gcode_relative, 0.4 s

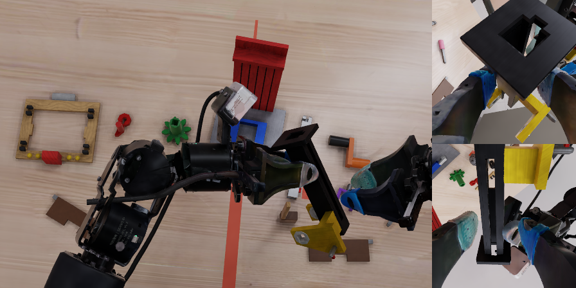R 229 -137 259, -5 76 -65, -74 41 53, 35. L 255 -82 244, 14 -97 -20, -49 -24 84, 33. Camera 45 9 909, 33 3 -94, 9 -100 0

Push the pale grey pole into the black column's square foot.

T1 G91 G1 X3.7 Y3.5 Z3.7 A2.0 B-0.4 C-0.6 S35.5
T2 G91 G1 X-0.6 Y5.5 Z-1.5 A0.4 B-0.6 C0.3 S0.0
